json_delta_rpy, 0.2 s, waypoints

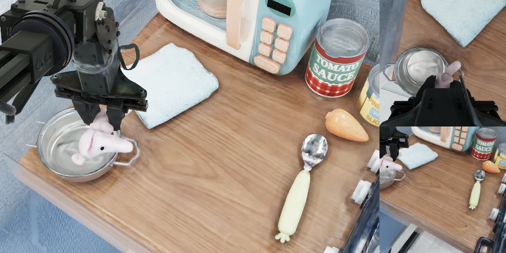R 236 123 84, 0 1 -100, 46 -89 -1, 18. Camera 31 -164 574, 43 35 -83, 62 -78 0

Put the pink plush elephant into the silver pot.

{"arm": {"position": {"x": -11.8, "y": 21.1, "z": -3.9}, "rotation": {"roll": -0.6, "pitch": 0.6, "yaw": 0.8}, "grip": 0.21}}
